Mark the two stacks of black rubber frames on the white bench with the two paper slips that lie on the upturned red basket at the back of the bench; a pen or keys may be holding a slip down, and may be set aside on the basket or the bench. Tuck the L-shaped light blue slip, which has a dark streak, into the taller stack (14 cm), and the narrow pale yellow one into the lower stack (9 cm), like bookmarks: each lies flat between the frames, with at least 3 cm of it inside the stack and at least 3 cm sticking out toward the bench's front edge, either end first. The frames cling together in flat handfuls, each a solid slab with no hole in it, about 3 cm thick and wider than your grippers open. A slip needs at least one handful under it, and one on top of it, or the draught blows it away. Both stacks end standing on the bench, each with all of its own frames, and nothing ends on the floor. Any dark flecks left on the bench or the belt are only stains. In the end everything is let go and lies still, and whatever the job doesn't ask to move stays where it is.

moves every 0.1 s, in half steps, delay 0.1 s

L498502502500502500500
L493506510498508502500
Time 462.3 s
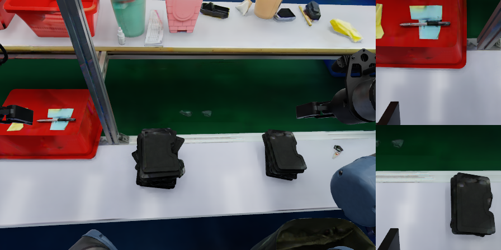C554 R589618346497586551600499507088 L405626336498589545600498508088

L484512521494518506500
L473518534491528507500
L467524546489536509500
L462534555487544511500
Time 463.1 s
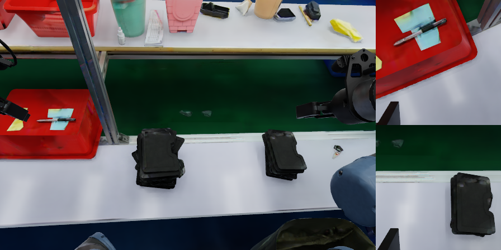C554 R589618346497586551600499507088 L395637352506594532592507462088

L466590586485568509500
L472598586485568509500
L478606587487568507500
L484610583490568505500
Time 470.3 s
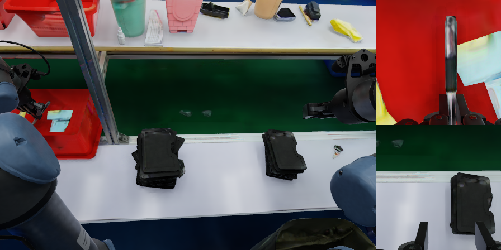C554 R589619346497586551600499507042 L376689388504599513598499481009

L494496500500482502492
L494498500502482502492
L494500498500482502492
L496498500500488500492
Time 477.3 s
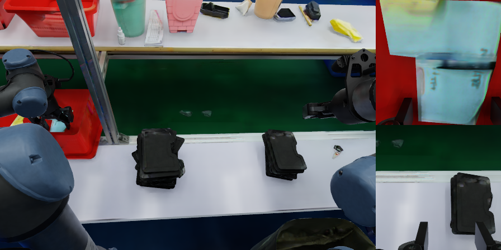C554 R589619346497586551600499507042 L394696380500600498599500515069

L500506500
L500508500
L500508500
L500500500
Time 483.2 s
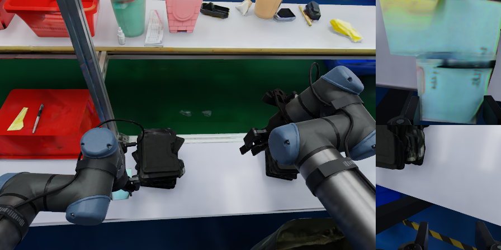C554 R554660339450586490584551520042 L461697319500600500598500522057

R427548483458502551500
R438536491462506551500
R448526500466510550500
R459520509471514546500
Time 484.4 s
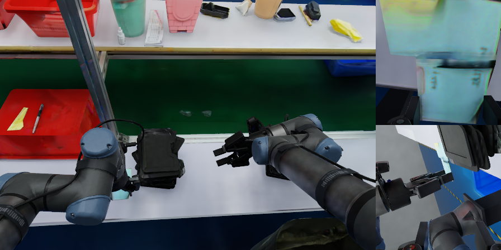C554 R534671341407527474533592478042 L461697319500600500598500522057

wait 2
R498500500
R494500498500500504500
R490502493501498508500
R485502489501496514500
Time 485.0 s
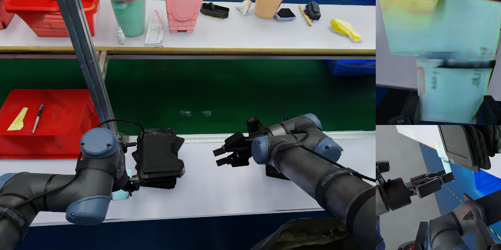C554 R534671341407527474533592478042 L461697319500600500598500522057

R479502486503496516500
R475500486503496518500
R473502486505498520500
R471504488504500522500
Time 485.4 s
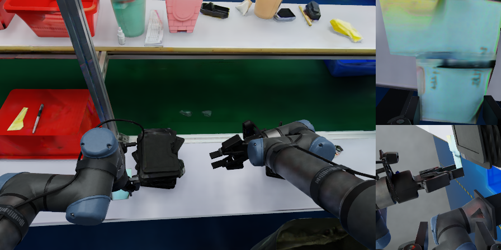C554 R531672339406518472524595480042 L461697319500600500598500522057

R471508492504504522500
R470512496505506520500
R470516500507510519500
R470520502507512517500
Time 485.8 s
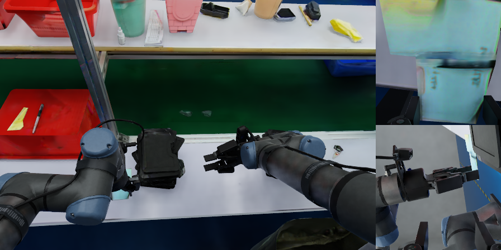C554 R525673337403504475509598483042 L461697319500600500598500522057

R472526504507516515500
R471532506507516511500
R473536508510518505500
R477540508510518501500
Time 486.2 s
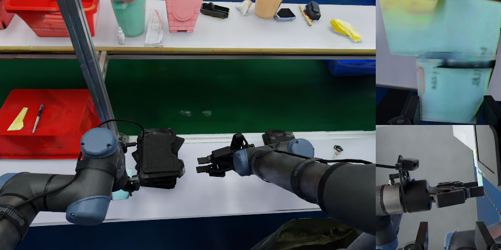C554 R520678338401497484499599487042 L461697319500600500598500522057

R481544507510518497500
R484548505510516495500
R486548503511514491500
R490544501509512491500
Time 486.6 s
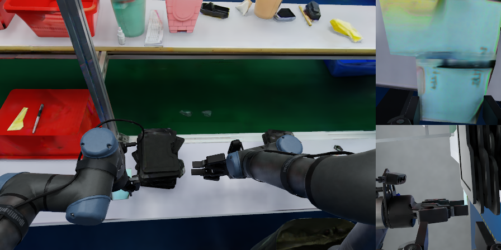C554 R517685339400499493499600493042 L461697319500600500598500522057

R492540499509510491500
R494534500507506492500
R496528498505504492500
R498518498502502494500
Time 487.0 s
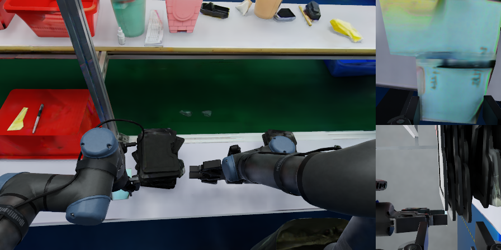C554 R515693339400505500505600499042 L461697319500600500598500522057

R500506500
hold
hold
hold
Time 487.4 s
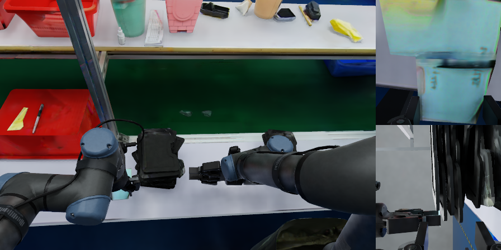C554 R515695339400507501507600500042 L461697319500600500598500522057

hold
R488500501
R478500500
R470500502
R472500500
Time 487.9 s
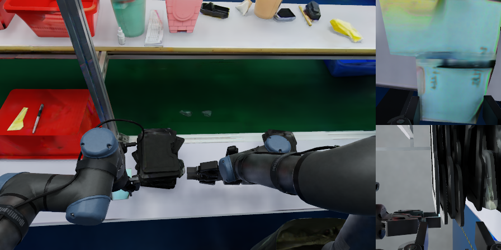C554 R513695339400507501507600500042 L461697319500600500598500522057

R472498500
R472498500
R482498501
R482500501
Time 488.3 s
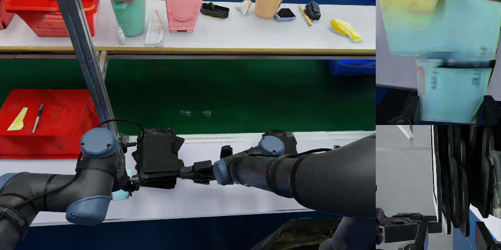C554 R508695339400507501507600500042 L461697319500600500598500522057

R482500501
R480500501500502502500
R490500499500502502460
R496500500500500500460
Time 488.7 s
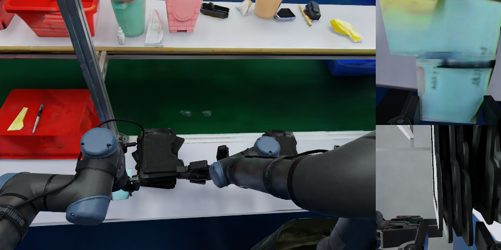C554 R505695339400507502507600500042 L461697319500600500598500522057

R500498500500500500460
R500498500500500500474
R500500498500500500474
R500500500500500500474
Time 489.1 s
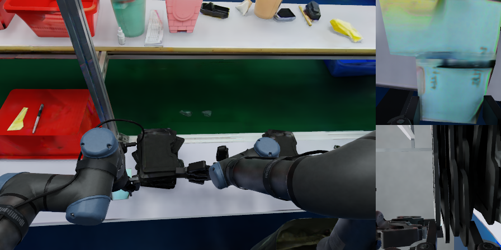C554 R504695339400507502507600500027 L461697319500600500598500522057

hold
hold
hold
hold
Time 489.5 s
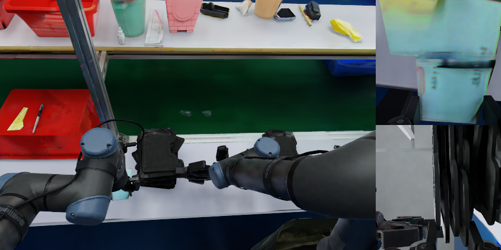C554 R504695339400507502507600500027 L461697319500600500598500522057

R500490500
R500480500
R508462507501500508490
R513450513501500516490
R513464509501500514490
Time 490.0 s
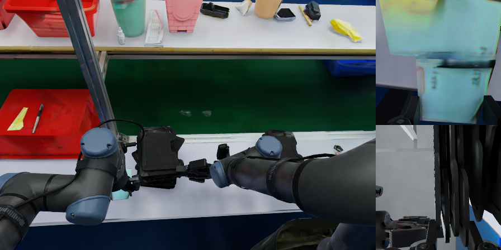C554 R505690340400504502504600500027 L461697319500600500598500522057

R506484502
hold
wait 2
L516498507
L556496524
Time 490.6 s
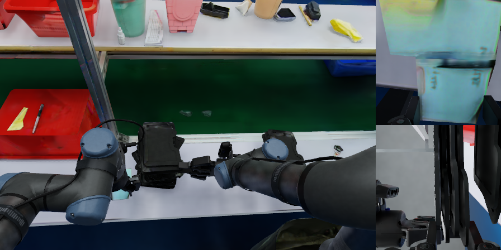C554 R506687341400500502500600500027 L461697319500600500598500522057

L611494540
L651500543
L656506532
L617510517
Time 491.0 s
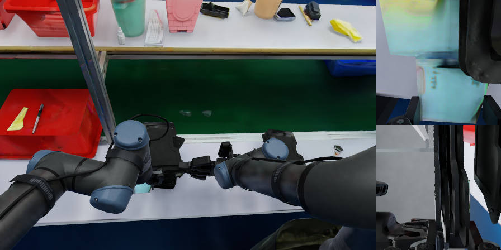C554 R506687341400500502500600500027 L481697325500600500598500521057

L558506504
L514502501
hold
hold
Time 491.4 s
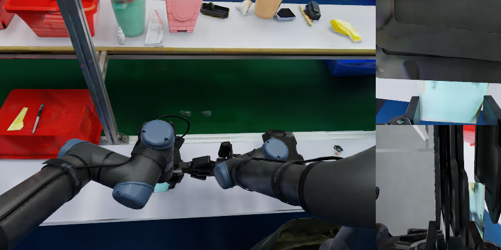C554 R506687341400500502500600500027 L492698326500600500598500521057

hold
R500510500498500496490 L500504502
R498522500499500492490 L500508504
R498530500499500492490 L500510504
R498528500 L500510500
R500522500 L500506500
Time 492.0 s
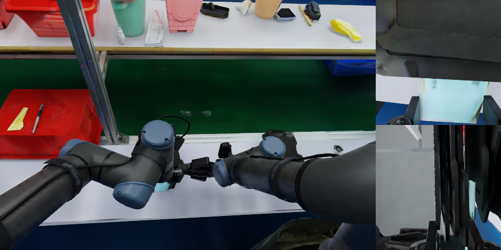C554 R506690341400503502503600500027 L493699327500600500598500522057

R500518500 L498504498
R500516500 L498502498498500500521
R500514500 L500502498498500500521
R500512500 L500502500498500500521
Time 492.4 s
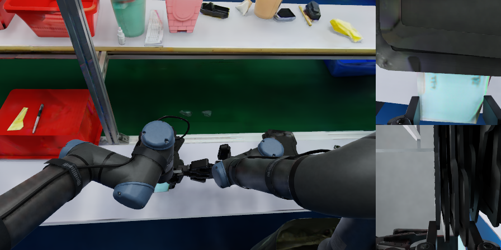C554 R506693341400503502503600500027 L492699327500600500598500522060

R500510500 L500500502500500500515
R500508500500500500517
R500506498500500500517
R500504498500500500517
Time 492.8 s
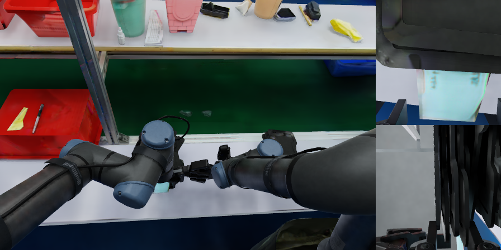C554 R506694341400503502503600500030 L492699327500600500598500522077

R500502498500500500511
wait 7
R510500501 L500492498
R520500499 L500484498
R526500500 L502474496
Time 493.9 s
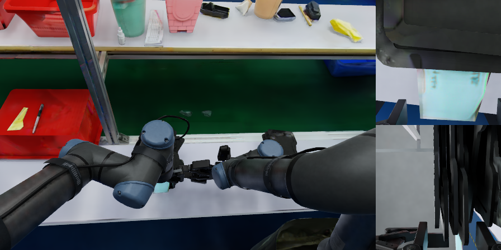C554 R507695341400503502503600500043 L492698327500600500598500521077

R524500500 L502472494
R518500499 L502476494
R518500501 L502476494
R516500501 L503474492
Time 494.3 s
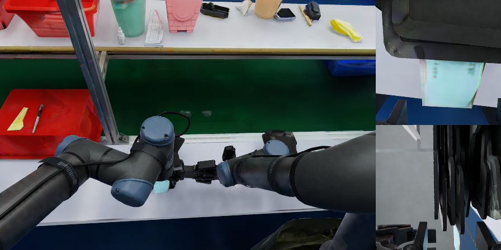C554 R511695340400503502503600500043 L492694326500600500598500522077

R518500501 L503468492
R512498499 L502478494
R525476510488504505500 L482468499500498500486
R539454519477508510500 L460456499500496500486
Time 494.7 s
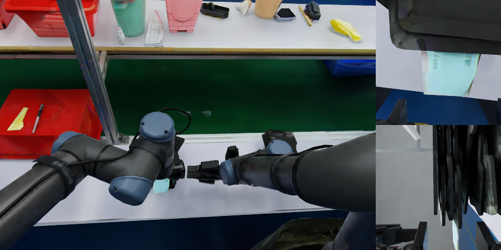C554 R514695341400503502503600499043 L492689325500600500598500522077

R552436526469510516500 L444440502500496500486
R552436526471510516500 L444440502500496500500
R552438526471510516500 L444440504
R552438526471512516500 L444440504500496500500
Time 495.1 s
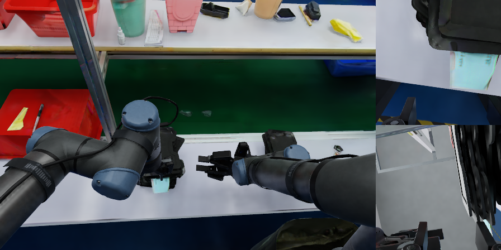C554 R522684345400495508493598481043 L483679325500600500597500524063

R533460514481506511500 L464462501
R514480507492504505500 L484484501
hold
hold
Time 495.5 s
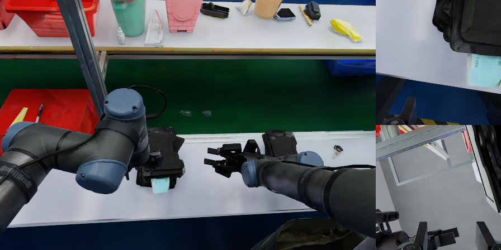C554 R528678348401490513487595471043 L477672326500600500597500525063

hold
hold
R507498509502500498500
R532496530504500496500
R570496563506500494500
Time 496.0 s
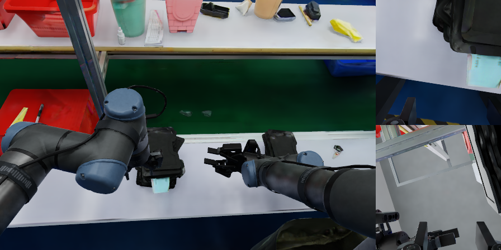C554 R529678349401491513487595471043 L477672326500600500597500525063

R614498589507502490500
R659502602509502485500
R703508599510504479500
R742518584508506475500
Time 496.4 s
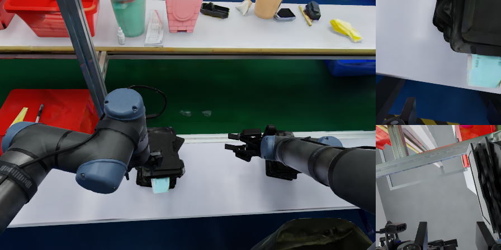C554 R551677364401497514494597477043 L477673326500600500597500525063

R770528558504508472500
R781534527500508470500
R773536496498508470500
R743534474496508472500
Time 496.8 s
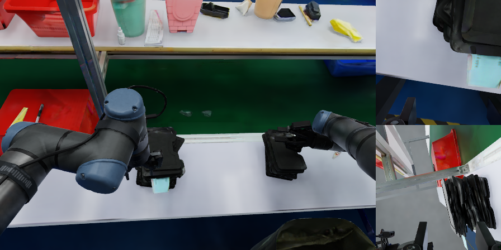C554 R600682374403515518511597479043 L477673326500600500597500525063

R691530466496508478500
R620520473495506488500
R553510486498502496500
R514504497
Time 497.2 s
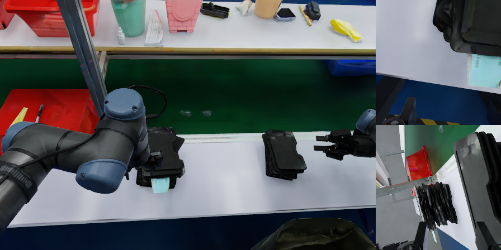C554 R631686369406527522522595476043 L477673326500600500597500525063

R500502500
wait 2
R501510492
R500534472508502505500
R500562446517504509500
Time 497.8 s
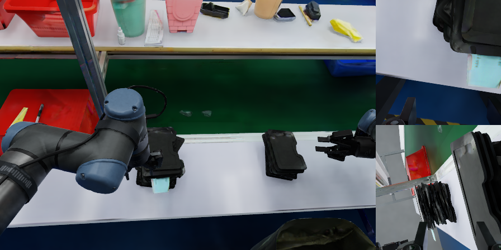C554 R632687368406527522522595477043 L477673326500600500597500525063

R497580428527506514500
R496580421527506514500
R493568429523508512500
R494546451516506507500
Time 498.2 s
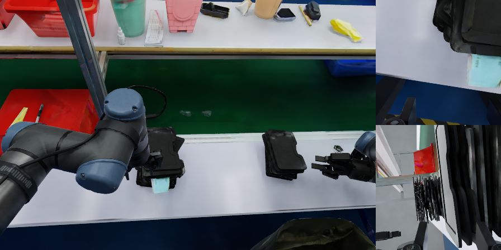C554 R631701355405516528514599491043 L477673326500600500597500525063

R496522478508504503500
R498506496
hold
hold
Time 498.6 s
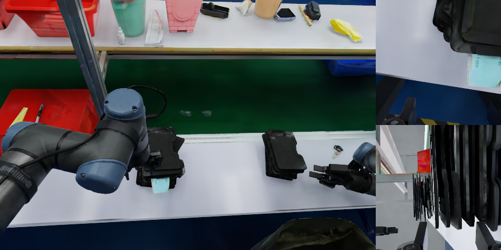C554 R631705351406512531512599496043 L477673326500600500597500525063

hold
L494500506
L470498522500498500500
L436494545500496500500
L401490567500494500500
L368486576500492500500
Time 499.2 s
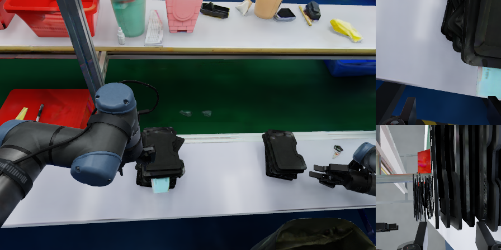C554 R631705351406512531512599496043 L470672331500600499596500527063

L338486576500492500500
L312484568500490500500
L295484555500490502500
L285484536500490502500
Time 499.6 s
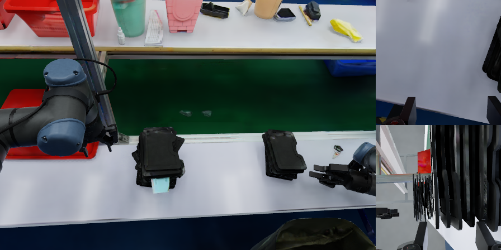C554 R631705351406512531512599496043 L440670344500600499595500532063

L286484516500490500500
L296486495500490498500
L317488482500492500500
L346490473500494500500
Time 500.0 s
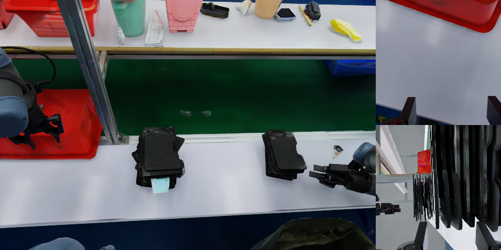C554 R631705351406512531512599496043 L401668346500600499592500538063

L382490473
L427492481
L468496494
L492498499
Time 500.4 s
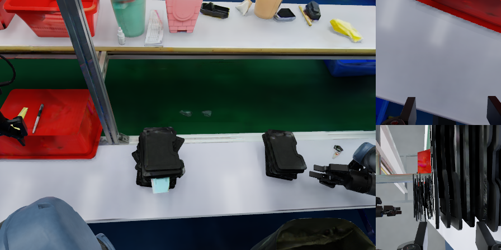C554 R631705351406512531512599496043 L382667342500600499591500540063

hold
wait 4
L493502512500502500500
L471514540500514500500
L444536580500530500500
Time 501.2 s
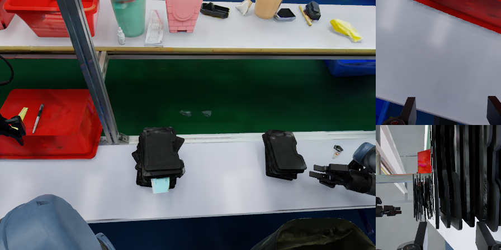C554 R631705351406512531512599496043 L380667343500600499592500539063

L423560615498546500500
L414582632498554500500
L416600636498556498500
L427606625498552498500
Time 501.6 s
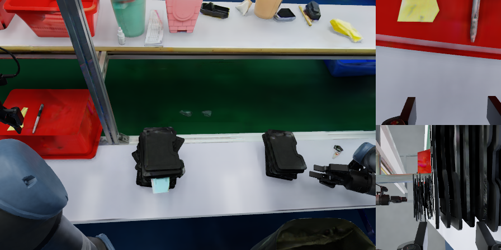C554 R631705351406512531512599496043 L366678363500600498599500512063

L444598602498544498500
L465568566500528500500
L486534529500512500500
L499510508
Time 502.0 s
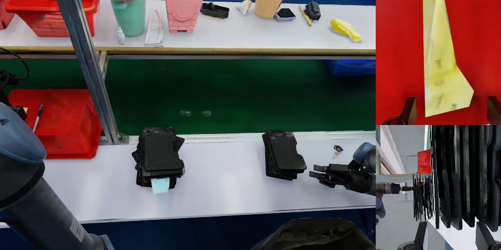C554 R631705351406512531512599496043 L356693380500600498599499488063

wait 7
L500504500
L500506500
L500506500500502500500
L502506500
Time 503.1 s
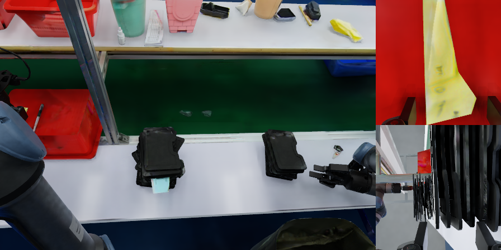C554 R631705351406512531512599496043 L356694381500600498599499487063

L502506500
L500506500
L500506498
L500506498
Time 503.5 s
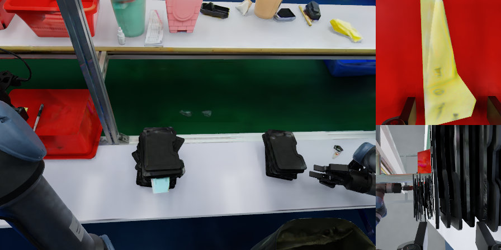C554 R631705351406512531512599496043 L357695381500600498599499487063

L500506498
L498506500
L498508500
L500508500
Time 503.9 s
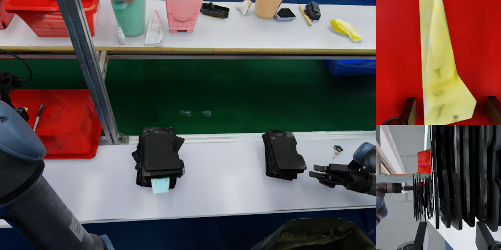C554 R631705351406512531512599496043 L357696381500600498599499487063

L500504500
L500500500
hold
L500498500
L500496500
L500494500
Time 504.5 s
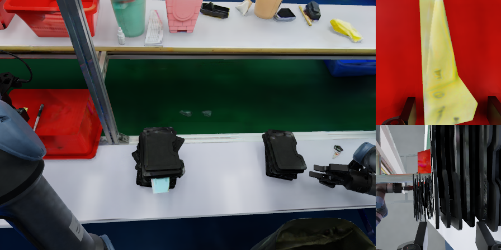C554 R631705351406512531512599496043 L357697381500600498599499487063

L500496500
L500494500500500500460
L500492500502500500460
L497478482502484500460
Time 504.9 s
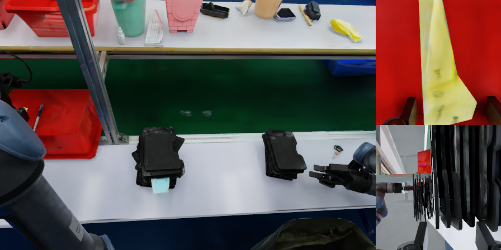C554 R631705351406512531512599496043 L357696381500600497599499487055

L497466464500468500460
L492452449500456500460
L494450449500458500460
L497466466502474500460
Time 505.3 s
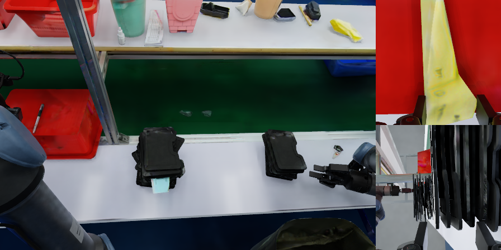C554 R631705351406512531512599496043 L356690374501600497600499506046

L499484486500488500490
hold
hold
hold
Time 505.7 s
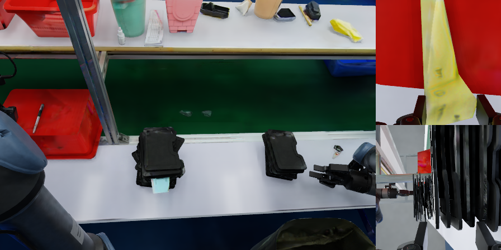C554 R631705351406512531512599496043 L356687371501600498599499514046

hold
L522492500
L585472492502498502490
L672450473500494502490
L743434444500492502490
